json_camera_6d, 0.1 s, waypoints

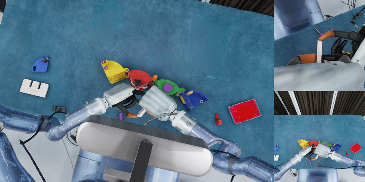R 30 61 864, -33 23 92, -78 -62 -12, 8, tips 4 104 102, -8 114 130, -13 79 74, -29 85 66, -47 88 59. L 11 68 894, 73 64 22, 62 -76 19, 50, tips 0 95 122, 14 141 136, 23 76 92, 36 81 76, 55 87 71. Camera 1103, 0 -18 -98
{"right": {"position": [0.030, 0.061, 0.864], "rotation": [-0.536, 0.753, -0.382, -0.779, -0.616, -0.120], "gripper": 0.008, "thumb": [0.004, 0.104, 0.102], "index": [-0.008, 0.114, 0.130], "middle": [-0.013, 0.079, 0.074], "ring": [-0.029, 0.085, 0.066], "little": [-0.047, 0.088, 0.059]}, "left": {"position": [0.011, 0.068, 0.894], "rotation": [-0.294, 0.000, 0.956, 0.616, -0.764, 0.190], "gripper": 0.050, "thumb": [0.000, 0.095, 0.122], "index": [0.014, 0.141, 0.136], "middle": [0.023, 0.076, 0.092], "ring": [0.036, 0.081, 0.076], "little": [0.055, 0.087, 0.071]}}

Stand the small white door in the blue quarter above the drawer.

{"right": {"position": [0.030, 0.061, 0.864], "rotation": [-0.536, 0.753, -0.381, -0.780, -0.615, -0.119], "gripper": 0.000, "thumb": [0.004, 0.104, 0.102], "index": [-0.008, 0.114, 0.130], "middle": [-0.013, 0.079, 0.074], "ring": [-0.029, 0.085, 0.066], "little": [-0.047, 0.088, 0.059]}, "left": {"position": [0.011, 0.068, 0.895], "rotation": [-0.296, 0.000, 0.955, 0.616, -0.764, 0.191], "gripper": 0.072, "thumb": [0.000, 0.091, 0.125], "index": [0.014, 0.146, 0.136], "middle": [0.023, 0.076, 0.091], "ring": [0.036, 0.081, 0.076], "little": [0.055, 0.087, 0.071]}}
